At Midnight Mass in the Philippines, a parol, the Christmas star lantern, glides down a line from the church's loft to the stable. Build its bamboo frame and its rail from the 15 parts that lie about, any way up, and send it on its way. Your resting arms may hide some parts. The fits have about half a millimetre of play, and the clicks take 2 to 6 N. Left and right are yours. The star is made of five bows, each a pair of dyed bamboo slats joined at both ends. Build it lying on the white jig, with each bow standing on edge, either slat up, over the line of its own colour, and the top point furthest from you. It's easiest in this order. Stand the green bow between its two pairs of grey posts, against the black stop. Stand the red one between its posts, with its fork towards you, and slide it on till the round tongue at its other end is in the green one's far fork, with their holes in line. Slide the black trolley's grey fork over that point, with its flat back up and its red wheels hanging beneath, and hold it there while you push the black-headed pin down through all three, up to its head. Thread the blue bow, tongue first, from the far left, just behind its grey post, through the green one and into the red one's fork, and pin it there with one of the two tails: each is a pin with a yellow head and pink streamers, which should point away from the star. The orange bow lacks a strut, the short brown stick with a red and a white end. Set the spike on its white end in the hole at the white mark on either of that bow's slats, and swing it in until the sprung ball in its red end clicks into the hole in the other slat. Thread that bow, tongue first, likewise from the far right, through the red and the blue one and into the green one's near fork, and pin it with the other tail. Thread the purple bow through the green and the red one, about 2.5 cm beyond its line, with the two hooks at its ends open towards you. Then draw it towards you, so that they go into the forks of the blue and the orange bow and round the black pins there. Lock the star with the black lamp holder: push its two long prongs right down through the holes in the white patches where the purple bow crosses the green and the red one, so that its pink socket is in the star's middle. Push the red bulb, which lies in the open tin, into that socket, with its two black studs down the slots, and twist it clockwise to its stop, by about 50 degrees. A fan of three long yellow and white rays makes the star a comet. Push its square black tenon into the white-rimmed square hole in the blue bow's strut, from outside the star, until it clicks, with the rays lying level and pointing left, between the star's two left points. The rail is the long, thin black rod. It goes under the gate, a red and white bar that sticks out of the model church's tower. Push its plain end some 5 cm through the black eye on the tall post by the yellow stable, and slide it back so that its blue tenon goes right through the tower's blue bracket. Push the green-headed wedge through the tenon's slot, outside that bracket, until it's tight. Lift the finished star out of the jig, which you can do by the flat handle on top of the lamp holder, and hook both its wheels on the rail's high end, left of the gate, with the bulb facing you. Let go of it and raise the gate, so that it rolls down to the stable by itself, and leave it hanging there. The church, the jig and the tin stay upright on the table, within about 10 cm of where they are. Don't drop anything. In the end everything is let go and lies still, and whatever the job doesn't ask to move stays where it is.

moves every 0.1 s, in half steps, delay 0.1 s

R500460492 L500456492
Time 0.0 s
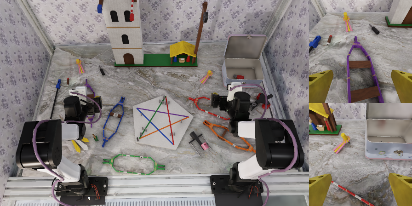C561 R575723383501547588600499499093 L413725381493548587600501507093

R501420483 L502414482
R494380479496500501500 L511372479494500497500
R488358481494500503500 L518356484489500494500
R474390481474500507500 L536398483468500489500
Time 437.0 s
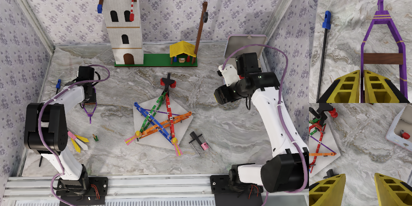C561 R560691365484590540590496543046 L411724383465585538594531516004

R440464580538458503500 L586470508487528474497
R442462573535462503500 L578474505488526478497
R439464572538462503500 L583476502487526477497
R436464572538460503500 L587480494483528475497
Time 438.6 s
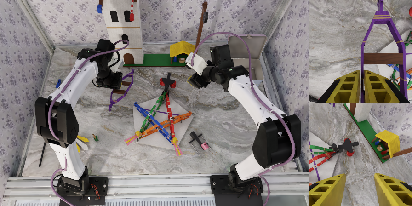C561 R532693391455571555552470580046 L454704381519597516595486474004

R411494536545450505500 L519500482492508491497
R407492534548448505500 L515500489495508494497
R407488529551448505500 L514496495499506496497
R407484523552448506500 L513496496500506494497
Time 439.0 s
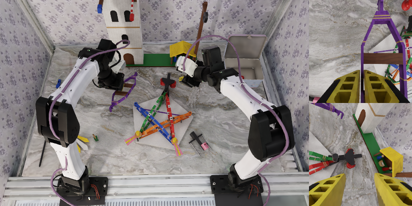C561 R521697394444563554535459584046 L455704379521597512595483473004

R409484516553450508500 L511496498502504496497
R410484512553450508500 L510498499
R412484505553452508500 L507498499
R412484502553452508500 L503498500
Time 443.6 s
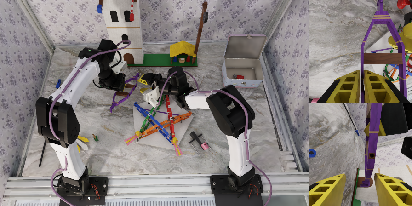C561 R476708387407523529489408538046 L457704378523597512594481471004

R476476522503504506500
R475478520503504506500
R480482516500504506500
R485480516500506506500
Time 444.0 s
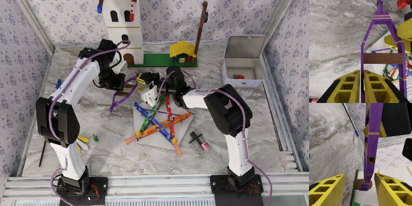C561 R473708388407523528489408538046 L457704378523597512594481471004

R489476518501506504500
R492472518503506506500
R491474517503506506500
R491476517501506504500
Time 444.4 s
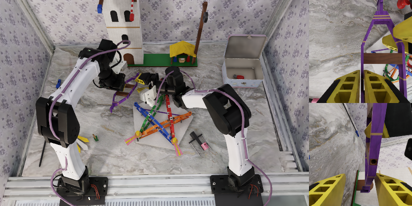C561 R473708388407522529490408538046 L457704378523597512594481471004

R494478514501504504500
R495486510
R498496504
hold
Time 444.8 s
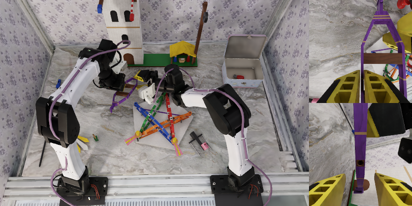C561 R472705390407520530492408537046 L457704378523597512594481471004

hold
hold
hold
R500500500500500500460
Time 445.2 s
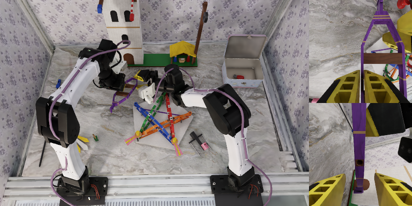C561 R472705390407520531492408538046 L457704378523597512594481471004

R501500499500500500460
R501500499500500500475
R501500499500500500491
R501500499500500500492
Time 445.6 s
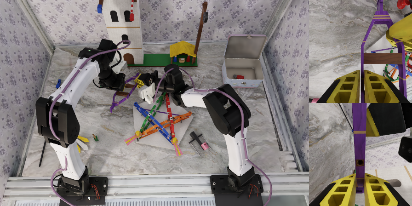C561 R472705390407521531492408538009 L457704378523597512594481471004

R501500499500500500492
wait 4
L500500500500500500515
L501500499500500500515
L501500499500500500512
hold
hold
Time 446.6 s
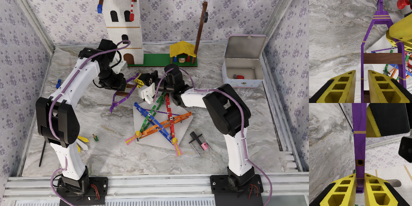C561 R472705390407521531492408538009 L457704378523597512594481471017

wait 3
L496478498
L490456495
L486434494
L483420491
L485440487
L484466482
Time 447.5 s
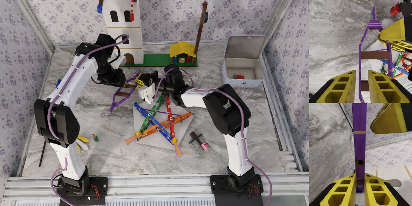C561 R472706390407521531492408538009 L456695379524596515594482471017

L488486484494504503500
L492490488496504501500
L492488494
L493488495
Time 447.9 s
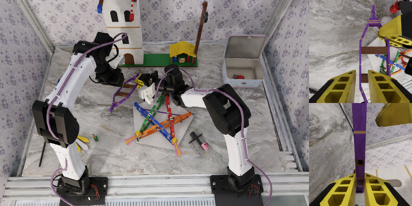C561 R472706390407521531492408538009 L455694377523597513594482471017

L494488497
L499494499
hold
hold
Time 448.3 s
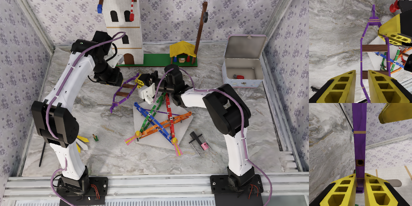C561 R472706390407521531492408538009 L455693377523597512594482470017

hold
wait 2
L488480487500498494500
L473458473499496487500
L462438459502496482500
